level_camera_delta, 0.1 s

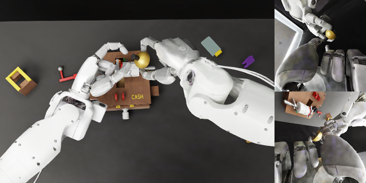R 21 777 264, -52 85 10, -6 8 -99, 44, tips -53 -66 197, -49 -120 197, -23 -75 100, -5 -78 94, 15 -85 83. L -27 748 260, 96 -13 26, -23 19 95, 25, tips -41 81 195, -40 114 195, -17 77 102, 2 78 96, 21 80 84. Camera 1026, 0 97 23, 100 0 0

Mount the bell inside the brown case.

R500500500500500500456t500500500 L504499502500500500499i500500500m500500500l500500500
